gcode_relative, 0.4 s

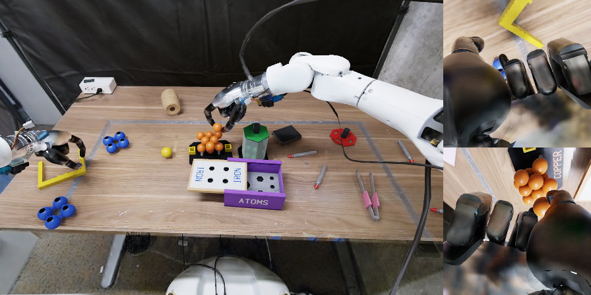R 571 41 145, -11 21 -97, -70 -71 -7, 26, tips -21 -143 240, -21 -181 241, -3 -138 146, 20 -138 142, 36 -148 131. L 493 474 76, 5 -21 -98, 96 28 -1, 30, tips -30 147 229, -31 186 230, -6 148 137, 11 154 131, 27 162 117. Camera 30 23 631, 68 1 -73, 1 -100 -1

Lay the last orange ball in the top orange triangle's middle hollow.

T1 G91 G1 X15.0 Y17.5 Z-5.4 A0.7 B4.1 C-6.3 S17.7
T2 G91 G1 X-14.1 Y42.4 Z-7.1 A0.9 B0.0 C4.6 S31.9
